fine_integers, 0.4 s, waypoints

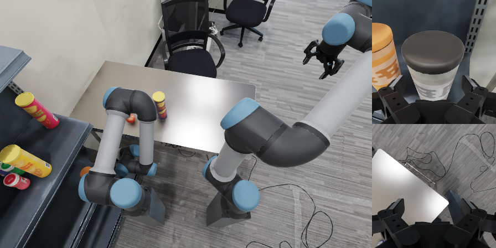R 452 -512 514, 0 0 -100, -88 -47 0, 85. L 284 559 -149, -3 87 -48, 100 3 0, 85. Camera -160 -2 1124, 49 1 -87, 2 -100 0
45232,-51245,51423,26951,-16138,-24,8496,28357,55854,-14932,-15397,-15920,-9088,8494

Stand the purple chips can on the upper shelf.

45232,-51245,51422,26952,-16143,-25,8499,26652,40441,-5447,-15482,-15946,-8592,8500
